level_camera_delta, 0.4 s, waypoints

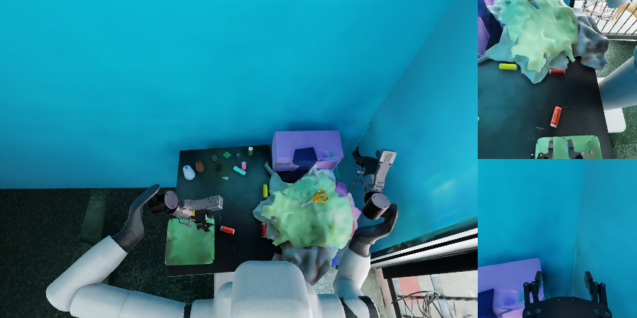R 485 906 475, 22 26 94, 97 0 -22, 71. L -135 1009 233, 50 87 -4, 4 -6 -100, 24. Camera 1198, -2 90 45, 100 2 0

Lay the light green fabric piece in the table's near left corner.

R500500500500500500500 L486436535508489485501
